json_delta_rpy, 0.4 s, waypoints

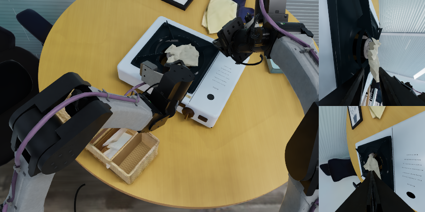R 532 -110 183, 50 50 -71, -38 -61 -70, 0. L 474 -17 117, 93 -12 -34, 34 -3 94, 30. Camera -17 6 749, 49 2 -87, 15 -99 6

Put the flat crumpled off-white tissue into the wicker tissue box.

{"right": {"position": {"x": 0.2, "y": 0.1, "z": 0.1}, "rotation": {"roll": 0.0, "pitch": -0.1, "yaw": 0.0}}, "left": {"position": {"x": 18.6, "y": -1.8, "z": -6.8}, "rotation": {"roll": -0.6, "pitch": -0.9, "yaw": -1.2}}}
